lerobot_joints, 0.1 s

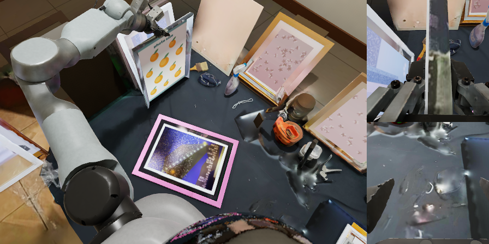R joints -110 72 27 122 10 -14 4, 303 -212 265, 81 11 -58, 15 -99 2, 92. L joints 140 6 -94 -59 -81 27 27, 551 718 467, 68 2 -73, 2 -100 -1, 22. Camera 79 64 1224, 28 32 -90, 75 -66 0
{"right_j1.pos": -110.0, "right_j2.pos": 72.0, "right_j3.pos": 26.7, "right_j4.pos": 122.3, "right_j5.pos": 10.5, "right_j6.pos": -13.9, "right_j7.pos": 4.3, "right_grip.pos": 100, "left_j1.pos": 140.0, "left_j2.pos": 6.4, "left_j3.pos": -94.0, "left_j4.pos": -58.6, "left_j5.pos": -80.9, "left_j6.pos": 27.3, "left_j7.pos": 27.1, "left_grip.pos": 24}

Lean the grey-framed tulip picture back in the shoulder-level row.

{"right_j1.pos": -110.0, "right_j2.pos": 72.0, "right_j3.pos": 26.7, "right_j4.pos": 122.3, "right_j5.pos": 10.5, "right_j6.pos": -13.9, "right_j7.pos": 4.3, "right_grip.pos": 100, "left_j1.pos": 138.8, "left_j2.pos": 6.3, "left_j3.pos": -95.0, "left_j4.pos": -58.8, "left_j5.pos": -80.4, "left_j6.pos": 27.2, "left_j7.pos": 27.6, "left_grip.pos": 0}
